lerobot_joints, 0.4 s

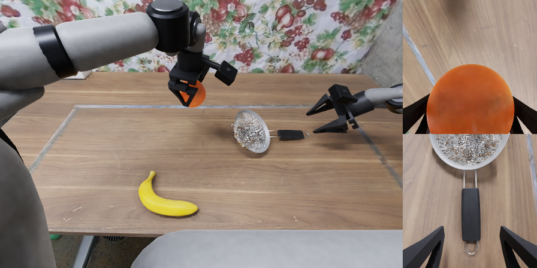R joints -39 73 -44 -87 26 -28 -63, 500 -271 85, 14 71 -69, 96 7 27, 59. L joints -66 45 -57 -117 -21 40 -89, 511 90 177, 13 3 -99, -94 33 -12, 69. Torso joints 629. Base. Camera 64 60 485, 69 1 -72, 0 -100 -1
{"right_j1.pos": -38.7, "right_j2.pos": 72.8, "right_j3.pos": -44.2, "right_j4.pos": -87.4, "right_j5.pos": 25.7, "right_j6.pos": -27.6, "right_j7.pos": -63.2, "right_grip.pos": 66, "left_j1.pos": -66.1, "left_j2.pos": 45.1, "left_j3.pos": -56.8, "left_j4.pos": -117.4, "left_j5.pos": -21.4, "left_j6.pos": 40.3, "left_j7.pos": -89.2, "left_grip.pos": 77, "t1.pos": 629.1, "forward.pos": 0.0, "left.pos": 0.0, "turn_left.pos": 0.0}

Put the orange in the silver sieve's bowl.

{"right_j1.pos": -38.7, "right_j2.pos": 72.8, "right_j3.pos": -44.2, "right_j4.pos": -87.4, "right_j5.pos": 25.7, "right_j6.pos": -27.6, "right_j7.pos": -63.2, "right_grip.pos": 65, "left_j1.pos": -74.5, "left_j2.pos": 30.5, "left_j3.pos": -65.6, "left_j4.pos": -113.0, "left_j5.pos": -21.1, "left_j6.pos": 41.4, "left_j7.pos": -89.3, "left_grip.pos": 70, "t1.pos": 629.1, "forward.pos": -0.1, "left.pos": 0.0, "turn_left.pos": 0.0}
